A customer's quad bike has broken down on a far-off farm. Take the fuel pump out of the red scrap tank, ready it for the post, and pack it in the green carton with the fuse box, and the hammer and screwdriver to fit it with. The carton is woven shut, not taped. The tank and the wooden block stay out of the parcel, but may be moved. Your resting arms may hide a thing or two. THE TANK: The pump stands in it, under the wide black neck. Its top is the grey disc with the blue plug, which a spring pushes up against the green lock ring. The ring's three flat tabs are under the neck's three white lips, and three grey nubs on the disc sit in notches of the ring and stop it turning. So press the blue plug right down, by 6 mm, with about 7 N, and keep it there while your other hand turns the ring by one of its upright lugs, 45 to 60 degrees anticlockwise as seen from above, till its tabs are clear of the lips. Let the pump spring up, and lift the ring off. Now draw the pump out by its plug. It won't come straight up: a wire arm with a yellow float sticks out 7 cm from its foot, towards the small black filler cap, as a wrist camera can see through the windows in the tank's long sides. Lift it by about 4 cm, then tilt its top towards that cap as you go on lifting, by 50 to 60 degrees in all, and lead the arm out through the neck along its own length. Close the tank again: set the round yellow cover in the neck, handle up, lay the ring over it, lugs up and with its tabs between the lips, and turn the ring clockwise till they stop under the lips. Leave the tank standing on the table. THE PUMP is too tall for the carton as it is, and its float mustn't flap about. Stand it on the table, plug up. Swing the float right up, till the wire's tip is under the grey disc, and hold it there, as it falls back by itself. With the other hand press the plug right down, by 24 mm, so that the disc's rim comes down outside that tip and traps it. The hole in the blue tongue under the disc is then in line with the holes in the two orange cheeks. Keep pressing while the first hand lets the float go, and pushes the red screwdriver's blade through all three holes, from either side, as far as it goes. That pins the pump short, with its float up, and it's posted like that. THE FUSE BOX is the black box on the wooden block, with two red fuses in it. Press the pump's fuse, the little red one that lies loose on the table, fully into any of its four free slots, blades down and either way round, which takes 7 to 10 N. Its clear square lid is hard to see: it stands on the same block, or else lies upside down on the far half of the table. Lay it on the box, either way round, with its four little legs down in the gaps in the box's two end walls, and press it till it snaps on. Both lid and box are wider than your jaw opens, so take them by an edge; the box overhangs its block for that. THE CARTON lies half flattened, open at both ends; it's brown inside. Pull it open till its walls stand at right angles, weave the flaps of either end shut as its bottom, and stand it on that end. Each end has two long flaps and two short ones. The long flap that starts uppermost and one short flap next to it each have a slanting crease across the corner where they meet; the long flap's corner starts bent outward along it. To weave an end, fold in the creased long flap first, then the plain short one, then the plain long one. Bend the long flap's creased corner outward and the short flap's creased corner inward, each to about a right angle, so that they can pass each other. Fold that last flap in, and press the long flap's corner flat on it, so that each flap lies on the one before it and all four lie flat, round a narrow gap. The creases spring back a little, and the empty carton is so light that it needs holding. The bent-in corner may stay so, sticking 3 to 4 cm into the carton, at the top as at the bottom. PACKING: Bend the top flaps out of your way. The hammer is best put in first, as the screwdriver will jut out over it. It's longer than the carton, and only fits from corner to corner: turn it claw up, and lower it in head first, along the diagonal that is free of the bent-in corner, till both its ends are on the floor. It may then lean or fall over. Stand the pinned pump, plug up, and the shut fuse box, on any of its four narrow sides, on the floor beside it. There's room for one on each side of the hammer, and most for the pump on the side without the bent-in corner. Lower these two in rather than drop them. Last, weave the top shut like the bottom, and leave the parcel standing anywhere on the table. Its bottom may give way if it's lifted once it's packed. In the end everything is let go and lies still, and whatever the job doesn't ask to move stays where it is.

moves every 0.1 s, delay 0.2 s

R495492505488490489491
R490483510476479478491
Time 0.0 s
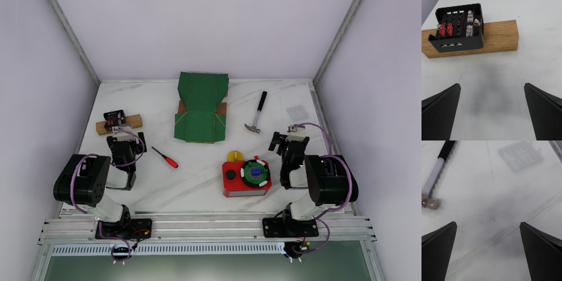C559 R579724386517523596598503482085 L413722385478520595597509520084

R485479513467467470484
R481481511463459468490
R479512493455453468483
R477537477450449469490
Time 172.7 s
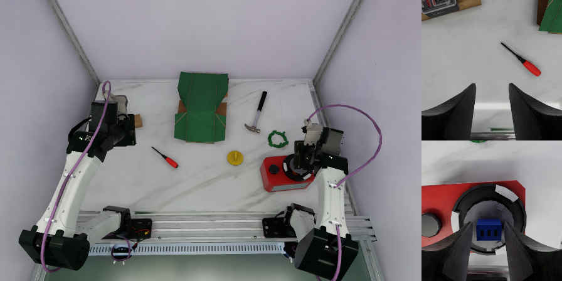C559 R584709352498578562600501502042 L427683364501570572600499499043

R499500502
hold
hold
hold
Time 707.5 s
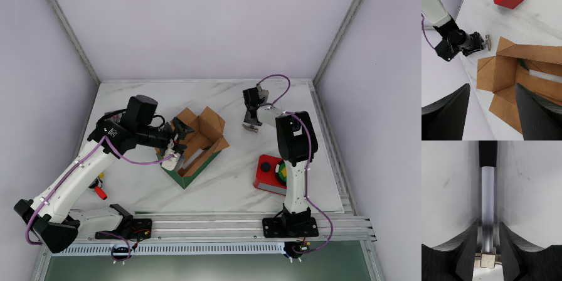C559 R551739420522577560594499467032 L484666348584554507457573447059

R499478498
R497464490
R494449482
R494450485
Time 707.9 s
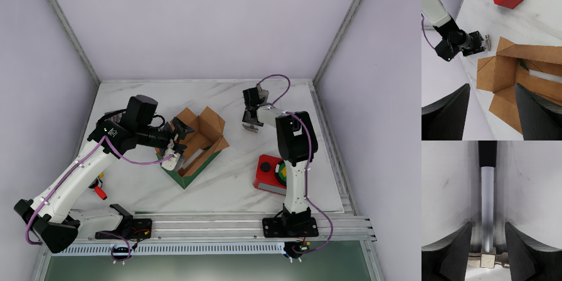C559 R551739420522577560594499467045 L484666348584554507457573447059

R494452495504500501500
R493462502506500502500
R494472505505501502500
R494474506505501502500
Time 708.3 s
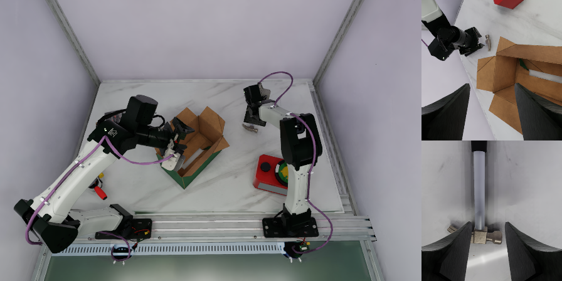C559 R552733414523580556595496468045 L484666348584554507457573447059

R494474508506501502500
R494473509507501502500
R493473510507501502500
R493473510507501502500
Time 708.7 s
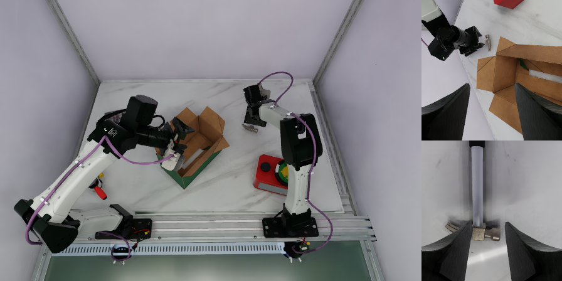C559 R552733413523581555595495468045 L484666348584554507457573447059

R493472510507501502500
R493472510507501502500
R493472510507501502500
R493472510507501502500
R493472510507501502500
R494473510507501502500
R495474510507501502500
R495474510507501502500
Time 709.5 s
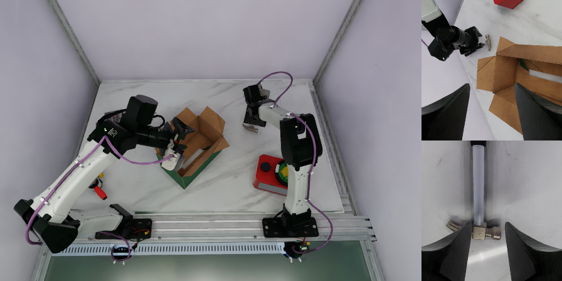C559 R552733413523581554595494468045 L484666348584554507457573447059

R495474511508501502500
R495474510508501502500
R495474510507501502500
R496474510507501502500
R496474511508501502500
R495474511508501502500
R495474511507501502500
R495474510507501502500
R495482514508501502500
R495491518508501502500
R495498521508501502500
R496504522507501502500
R497508519505501502500
R497510516504501501500
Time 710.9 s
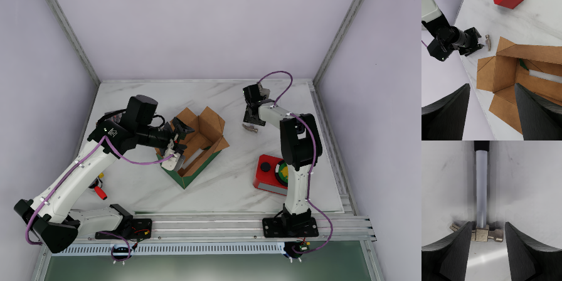C559 R551733415522579557595496468045 L484666348584554507457573447059

R496507515504500501500
R496504515505500501500
R497503514505500501500
R497504512504500501500
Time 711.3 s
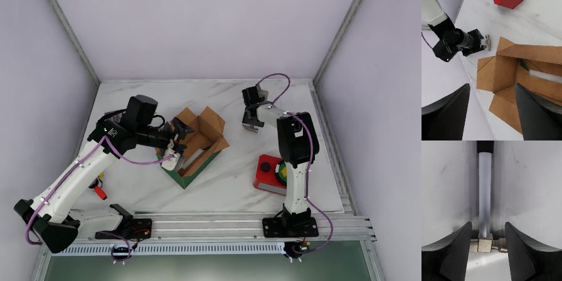C559 R551737416522579557595496468045 L484666348584554507457573447059

R498505510503500501500
R498508508
R498507507
R498505507
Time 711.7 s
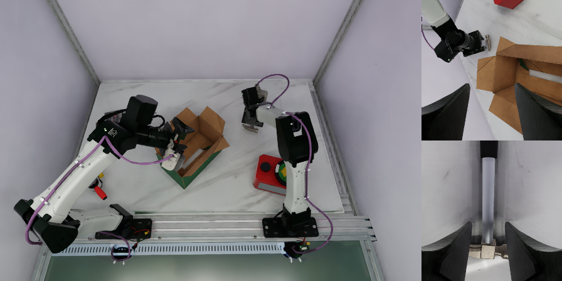C559 R550738418522578558595497468045 L484666348584554507457573447059

R498504505
R498504505
R498504504
R499504504
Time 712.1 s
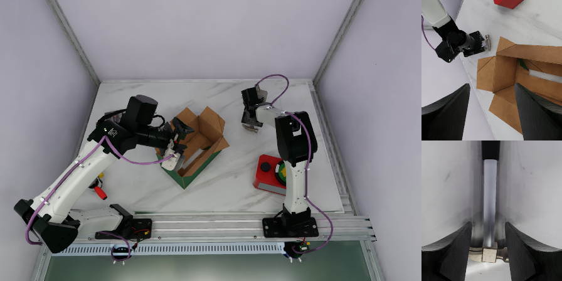C559 R550739419522578559595498468045 L484666348584554507457573447059

R499504504
R499504504
R499504504
R499504504
R499504504
R499504503
R499504501
R500504500
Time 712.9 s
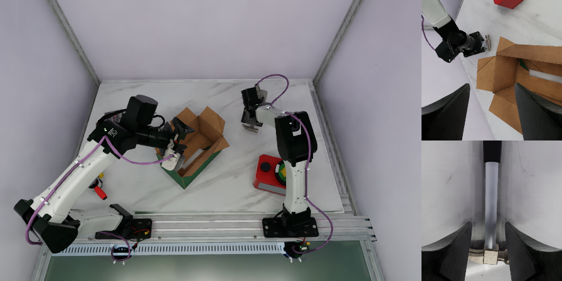C559 R550739419521577560595499468045 L484666348584554507457573447059

R500504499
R500504498
R500504498
R500504498499500500460
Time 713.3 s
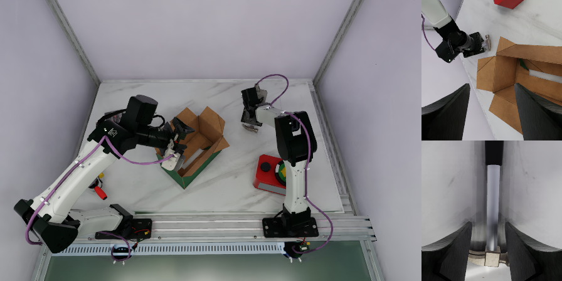C559 R550739420521577561595499468045 L484666348584554507457573447059

R500504498499500500460
R501504498499500500468
R500504497498500500487
R500504497498500500487
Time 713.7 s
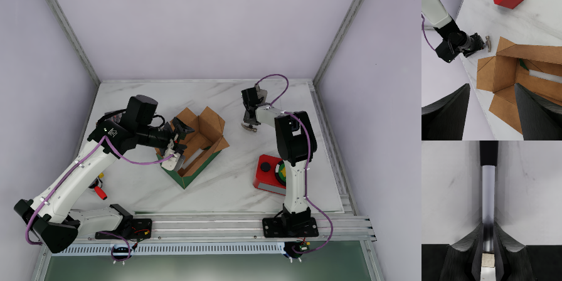C559 R550739420521576561595499468014 L484666348584554507457573447059

R500504497498500500487
R500504497
R500504497
R500504497
R500504497
R500503497
R500503497
R500503497
R500503497
R500503497
R501503497
R501503497
R501503498499500500514
R500502498
R500502498499500500516
R500501499499500500505
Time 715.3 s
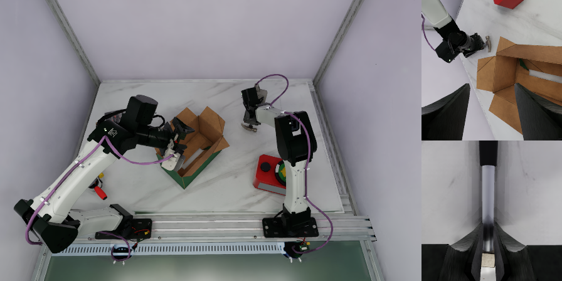C559 R550739420521576561595499468020 L484666348584554507457573447059

R500501499500500500518
R499501500500500500516
R499490499499500500511
R500479497
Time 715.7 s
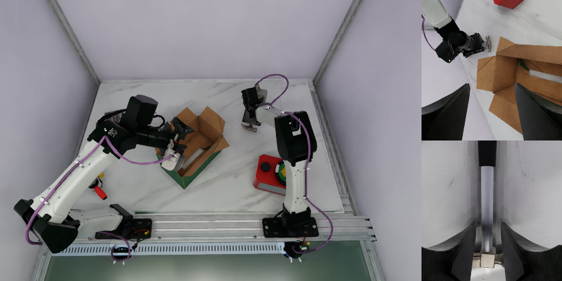C559 R550739421522576561595499468039 L484666348584554507457573447059

R498464490
R496450484
R496451488
R496452495506501501500
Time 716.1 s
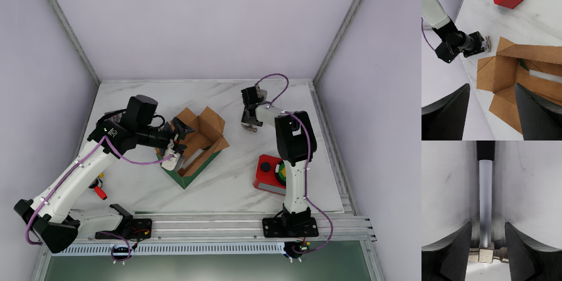C559 R550739419522579558595497468045 L484666348584554507457573447059

R495458504508501502500
R497465507508501502500
R497466509509501502500
R496465511510501502500
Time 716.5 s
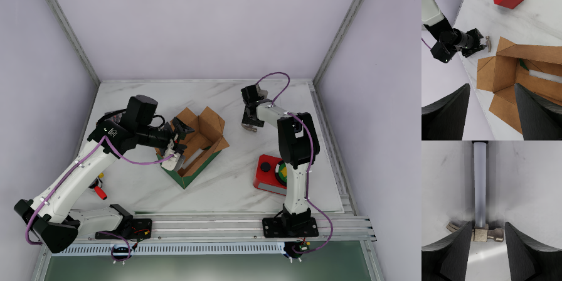C559 R550735413523582553595494469045 L484666348584554507457573447059

R496465512511501502500
R496464513511501502500
R496465513511501502500
R496464513511501502500
R496464513511501502500
R496464513511501502500
R496464513511501502500
R496464513511501502500
R496466513511501502500
R497469512510501502500
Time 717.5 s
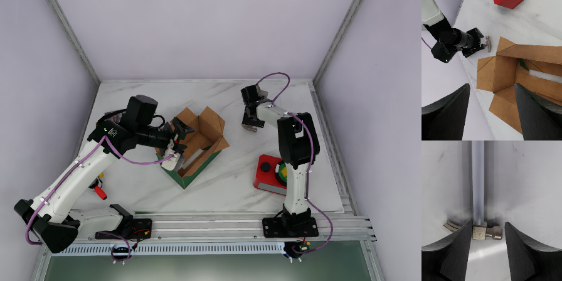C559 R550735413523582552595494469045 L484666348584554507457573447059

R499479510507502501500
R501490507504502500500
R501496505503502500500
R502497504
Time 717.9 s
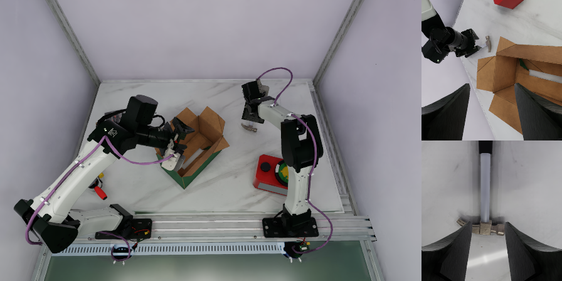C559 R549727415521579558595498469045 L484666348584554507457573447059

R502498503
R502498503
R502498504
R502498503
R502498503
R502506507
R502515511
R502522514502500499500
R502528515
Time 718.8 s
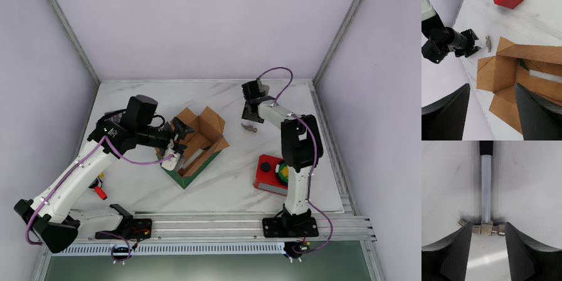C559 R549727415521578558595499468045 L484666348584554507457573447059

R503531512
R503531509
R503526508
R503523508
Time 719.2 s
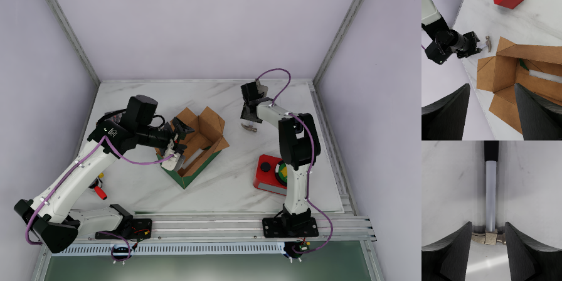C559 R548731418520578560595500468045 L484666348584554507457573447059

R504523506
R504525504
R504526502
R504527501498499498500
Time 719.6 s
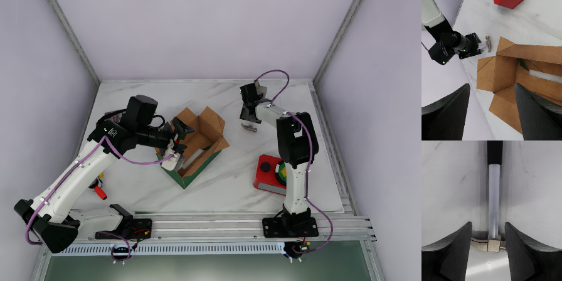C559 R547733420520577561595501468045 L484666348584554507457573447059

R505526500498499498500
R506525498497499498500
R506525497496499497500
R506525495496499497500
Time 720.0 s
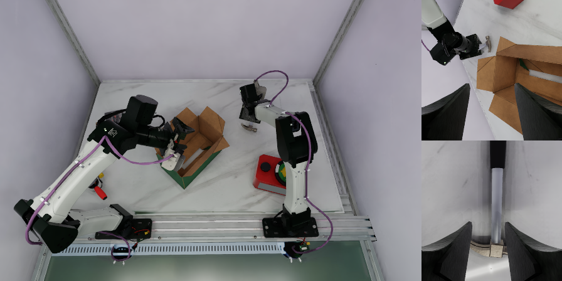C559 R547734421519576562595502468045 L484666348584554507457573447059

R506525495496499497500
R506524495496499497500
R506524495496499497500
R506525494495499497500
R506525494495499497500
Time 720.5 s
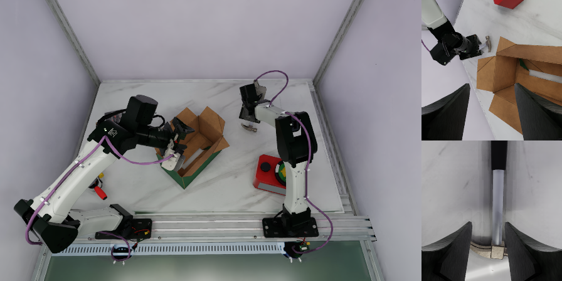C559 R547734422519576563595502468045 L484666348584554507457573447059

R506525494495499497500
R506525494495499497500
R506524494495499497500
R506522494496499497500
R506515495497500498500
R505508497
R505506499
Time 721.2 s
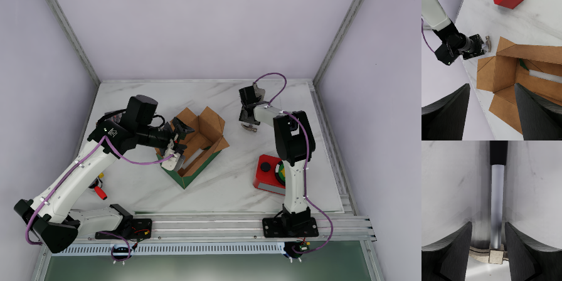C559 R547738421520577560595500469045 L484666348584554507457573447059

R505506499
R505506499
R505506498
R504506498
R505506498
R505506498
R505506498
R505506498
R505506498
R504506498
R504506498
R502504499
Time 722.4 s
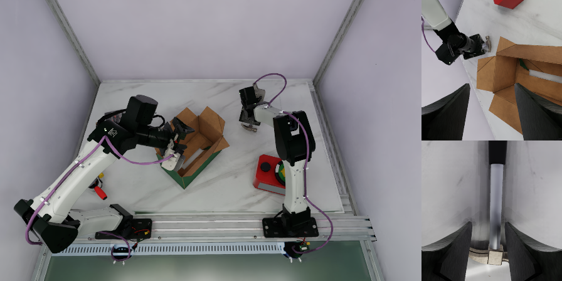C559 R547739421520577560595500469045 L484666348584554507457573447059

R502504498
R502504498
R502504498
R502504498
R502504498
R502504498
R502504498
R502504498
R502504498
R501504498
R501504497
R501504497
R501504497
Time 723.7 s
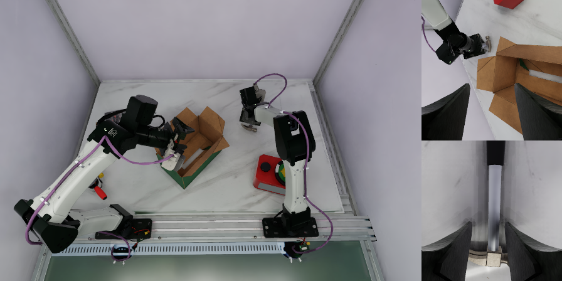C559 R548739421520577561595500469045 L484666348584554507457573447059

R501504497
R501504497499500499460
R501504497499500499460
R502504497498500499468
R500504495498500499487
R500504495498500499487
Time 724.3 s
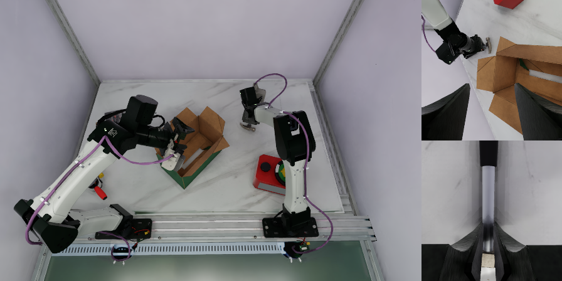C559 R548739421521576561595500468014 L484666348584554507457573447059

R500504495498500499487
R500504495
R500504495
R501504495
R501504495
R501504496
R501504496
R501504495
R501504495
R500503496498500500514
R500503497
R500502498499500500516
R500501498499500500505
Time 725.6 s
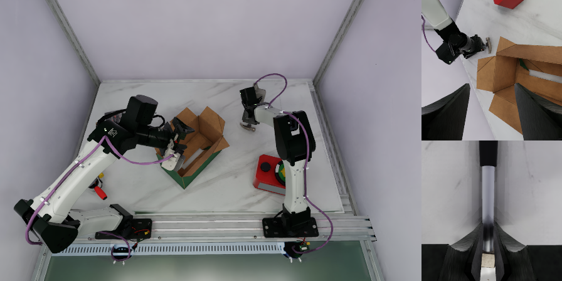C559 R548739421521576561595500468020 L484666348584554507457573447059

R500501499499500500518
R500500500500500500516
R500489498499500500511
R501479496498500499500
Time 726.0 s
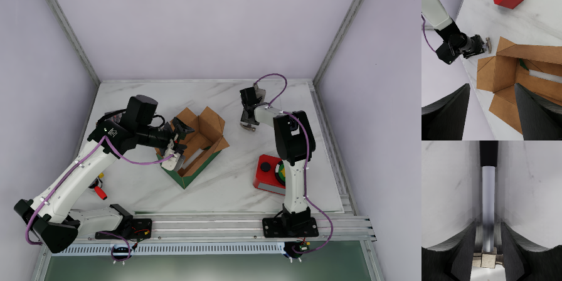C559 R548739422520576562595500468039 L484666348584554507457573447059

R498464488
R496450480
R496451483
R495453493503500501500
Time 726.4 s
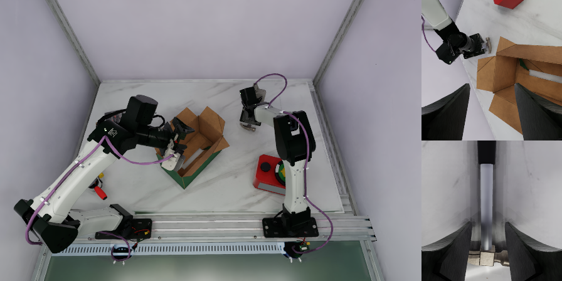C559 R549739419522578559595498468045 L484666348584554507457573447059

R494460502506500503500
R494468505506500503500
R494469507506501503500
R494469509507501503500
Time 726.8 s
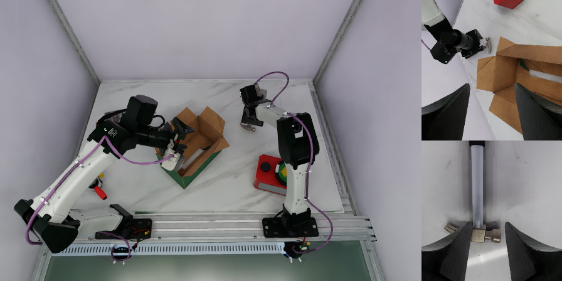C559 R549734415523580555595494469045 L484666348584554507457573447059

R493468509507501503500
R493468509507501503500
R493468510507501503500
R493468510507501503500
R493468510507501503500
R493468509507500503500
R493468509507500503500
R494469510508501503500
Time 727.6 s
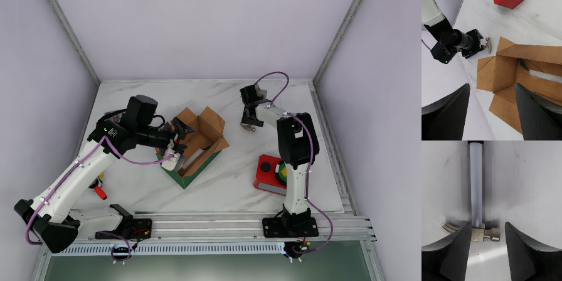C559 R550734414523581555595494469045 L484666348584554507457573447059

R493469511508501504500
R493469512508501504500
R493469512509501504500
R493469512509501504500
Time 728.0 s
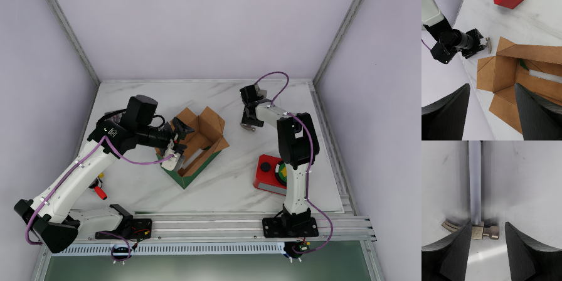C559 R550734413524581554595493469045 L484666348584554507457573447059

R493469513509500504500
R493469512509500504500
R493470512509501504500
R493470512509501504500
R493471512508501504500
R493471512508500504500
R493471512508500504500
R493479516508500504500
R492488520508500504500
R492495523509500504500
R492501526508500504500
R492504524507500503500
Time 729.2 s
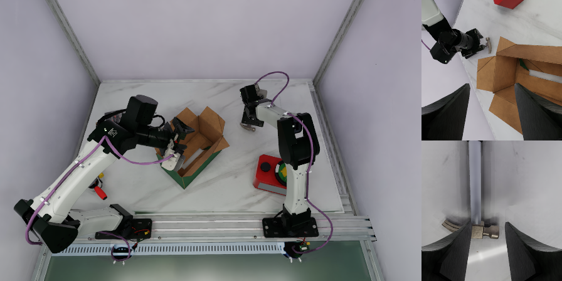C559 R550734414523581554595494469045 L484666348584554507457573447059

R493507521506500503500
R493503520506500503500
R493498521507500503500
R493497519507500503500
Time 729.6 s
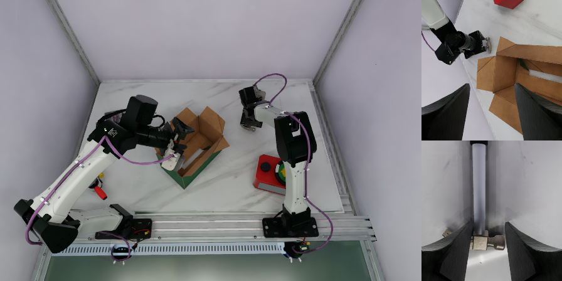C559 R549738416523580555595494469045 L484666348584554507457573447059

R494499517506500503500
R495502515505500503500
R496505513504500502500
R495506511503499502500
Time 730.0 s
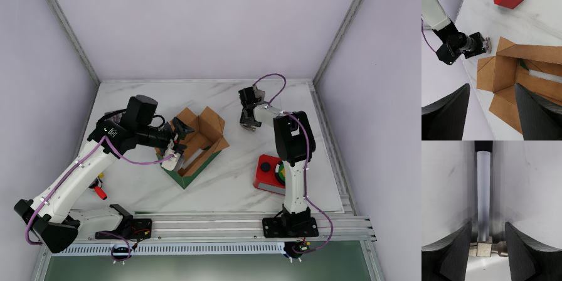C559 R548739418522579557595496469045 L484666348584554507457573447059

R495506509503499502500
R496506507
R497506505
R497506504
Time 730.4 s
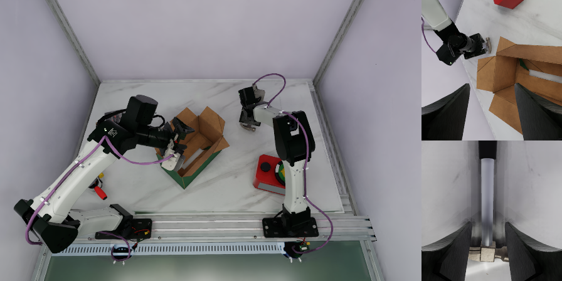C559 R548739420522577559595497468045 L484666348584554507457573447059

R497506503
R497506503
R497506503
R498506503
R497506503
R498506502
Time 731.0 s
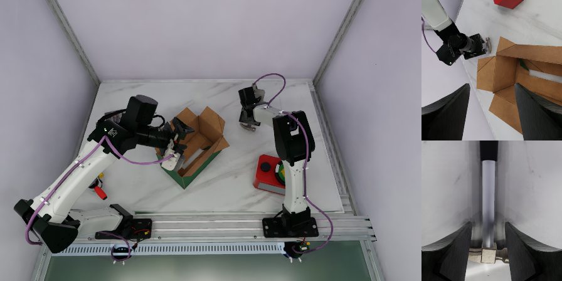C559 R548739420522577560595498468045 L484666348584554507457573447059

R498506501
R498506501
R498506501
R498506501499500501460
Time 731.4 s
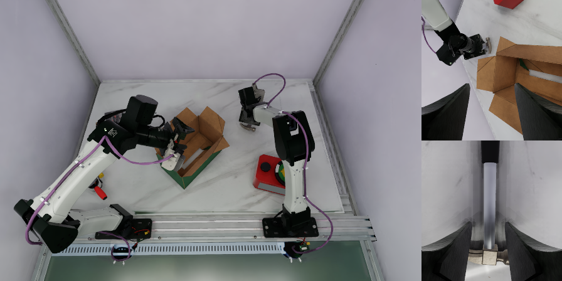C559 R547739421522577561595498468045 L484666348584554507457573447059

R498506500499500501460
R498506500499499501468
R498506499498499501487
R498506499498499501487
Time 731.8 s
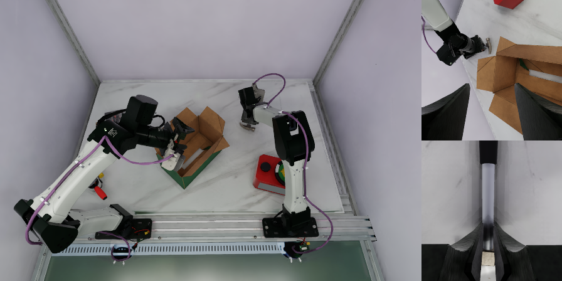C559 R547739421522576561595498468014 L484666348584554507457573447059

R498506499498499501487
R498506499
R498506499
R497506499
R497506499
R498506499
R498506499
R498506500
R497506499
R498506499
R498506499
R498506499
R497505499
R497506499
R498506499
R498505500
R498506500
R498499500
R498492500
R498486499
R498479499
R498473500
R497467502
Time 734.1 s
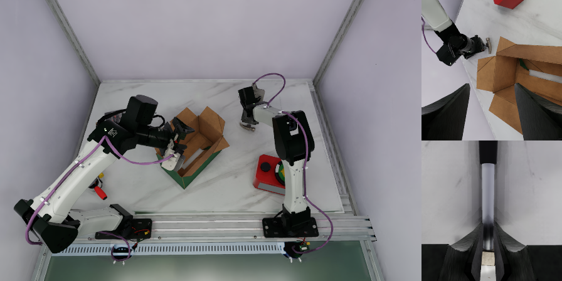C559 R548739421522577560595497468014 L484666348584554507457573447059

R496461504502499502490
R496456506504499502490
R496451507505499503490
R496447509507500503490
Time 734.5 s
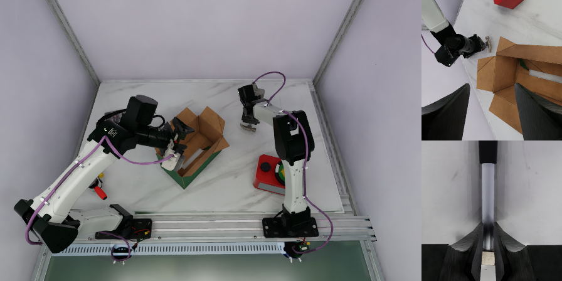C559 R548738419523580556595494469014 L484666348584554507457573447059

R495442510508500504490
R495437512509500504490
R495433514511500504490
R495429516512500504490
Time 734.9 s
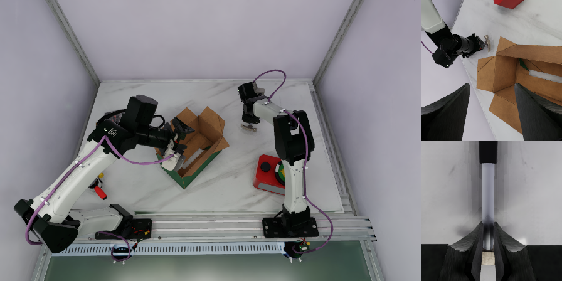C559 R548736417524582552595492469014 L484666348584554507457573447059

R495425518514500504490
R496429518515500504490
R496428518515500505490
R496427517515500505490
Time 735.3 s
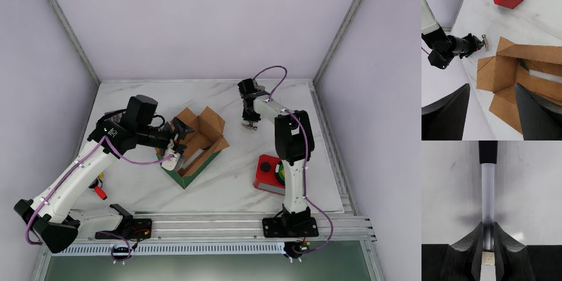C559 R548732416524584549595490470014 L484666348584554507457573447059

R496429518515501505490
R495427518516500504490
R496432517516500504490
R497437515516500504490
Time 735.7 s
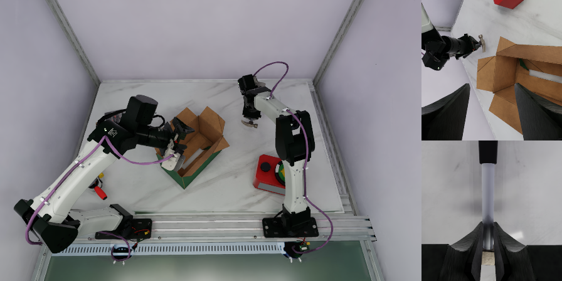C559 R548727417524584548595491470014 L484666348584554507457573447059

R497439516516501504490
R497440516516501504490
R497441517516501504490
R497441518517501504490
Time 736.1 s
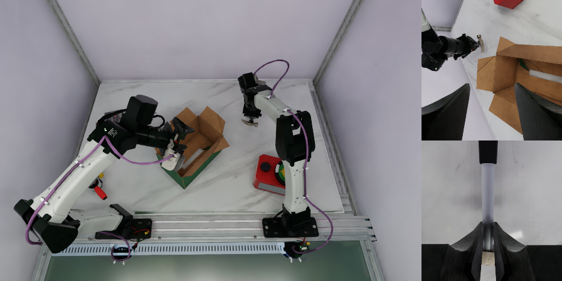C559 R548726417524585548595490470014 L484666348584554507457573447059

R497440519517501505490
R497441519517501505490
R497441519517501505490
R496441519517500504490
R495441519517500505490
R495441519517500505490
R496441519517501505490
R496441519517501505490
R496440519517501504490
R496441519517500504490
R495441519517500504490
R497442519517501504490
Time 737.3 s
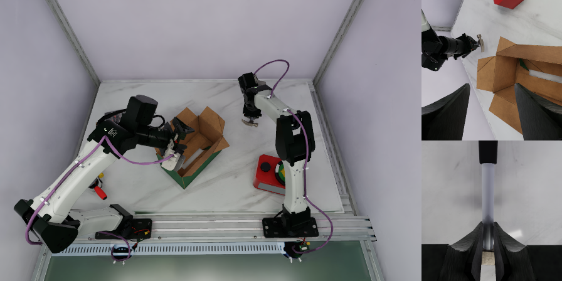C559 R548725416524585547595490470014 L484666348584554507457573447059

R496442518517501505490
R497442519517501505490
R497442519517501504490
R496442519517501504490
R496442518517501504490
R497442519517501504490
R497442519517501504490
R497434519517501504490
R497426519517501504490
R497418518517501505490
R497414517517501505490
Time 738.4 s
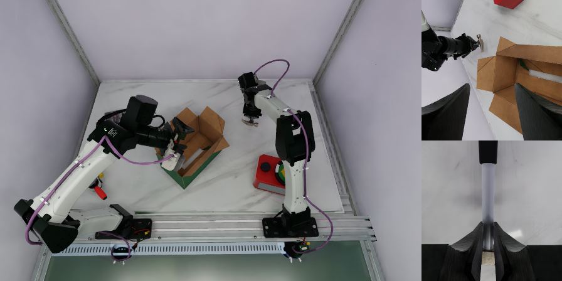C559 R548724416524585547595490470014 L484666348584554507457573447059

R496414511515499505490
R495414505514498506490
R492414496512495508490
R490413489511492509490
